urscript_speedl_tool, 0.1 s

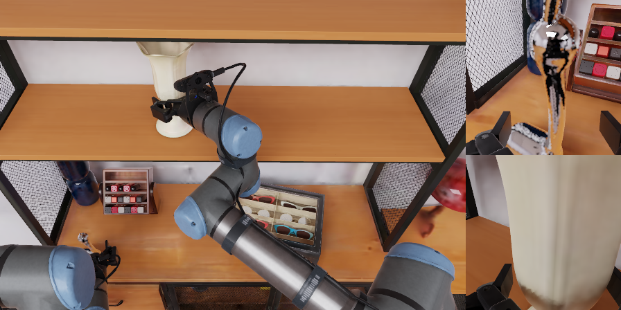R -148 575 724, -59 26 77, 80 0 61, 88. L -430 1070 559, -33 32 89, 93 -5 36, 86. Camera 1173, 1 74 67, 100 -2 0

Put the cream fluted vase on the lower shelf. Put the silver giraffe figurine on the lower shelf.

speedl(in_tool([0.000, 0.000, 0.000, -0.01, -0.03, -0.02]), a=5) # right
rq_move(122) # right
speedl(in_tool([0.000, -0.005, -0.001, 0.00, 0.00, 0.00]), a=5) # left
rq_move(127) # left
